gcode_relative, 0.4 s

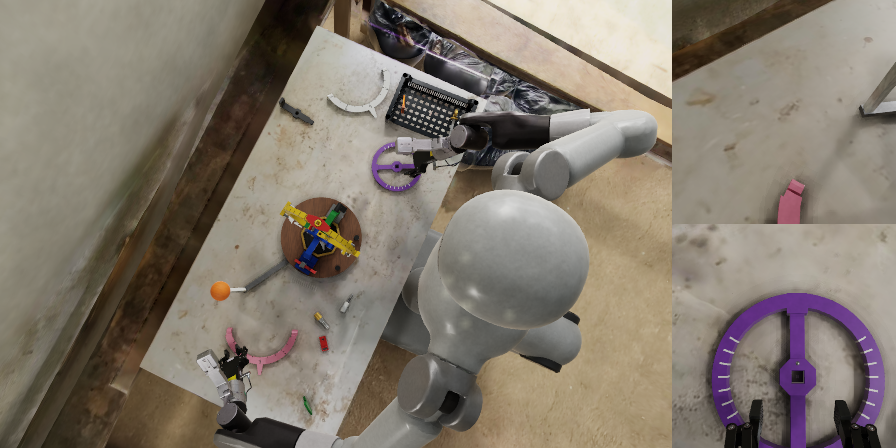R 211 -307 52, 44 22 -87, 45 -89 0, 56. L 453 432 47, 44 -41 -80, -61 -79 7, 28. Camera 256 127 1434, 6 -12 -99, -91 -42 0

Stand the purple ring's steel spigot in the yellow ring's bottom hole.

T1 G91 G1 X16.4 Y8.4 Z-26.5 A0.5 B0.3 C0.3 S56.1
T2 G91 G1 X0.0 Y0.0 Z0.0 A0.0 B0.0 C0.0 S27.9
